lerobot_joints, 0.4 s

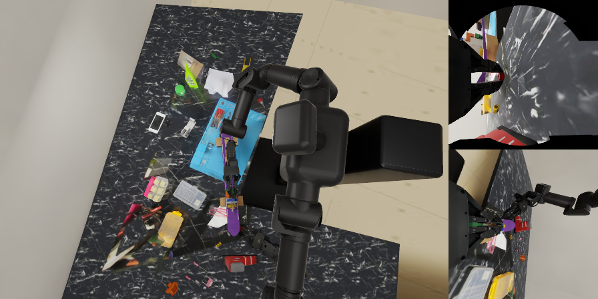R joints 131 -154 -81 -96 -37 -8 22, 204 220 127, -26 93 -26, 96 28 0, 8. L joints 6 85 -97 -99 -138 59 -37, 115 382 18, 74 -20 -65, 26 97 0, 24. Camera 245 211 1259, 4 -19 -98, -98 -21 0
{"right_j1.pos": 130.8, "right_j2.pos": -153.7, "right_j3.pos": -80.6, "right_j4.pos": -95.7, "right_j5.pos": -37.4, "right_j6.pos": -8.2, "right_j7.pos": 21.5, "right_grip.pos": 7, "left_j1.pos": 5.7, "left_j2.pos": 85.4, "left_j3.pos": -96.9, "left_j4.pos": -99.0, "left_j5.pos": -137.9, "left_j6.pos": 58.6, "left_j7.pos": -36.6, "left_grip.pos": 22}

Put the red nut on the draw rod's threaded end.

{"right_j1.pos": 130.8, "right_j2.pos": -153.7, "right_j3.pos": -80.6, "right_j4.pos": -95.7, "right_j5.pos": -37.4, "right_j6.pos": -8.2, "right_j7.pos": 21.5, "right_grip.pos": 0, "left_j1.pos": 6.4, "left_j2.pos": 87.2, "left_j3.pos": -97.5, "left_j4.pos": -99.8, "left_j5.pos": -139.9, "left_j6.pos": 59.9, "left_j7.pos": -37.4, "left_grip.pos": 15}
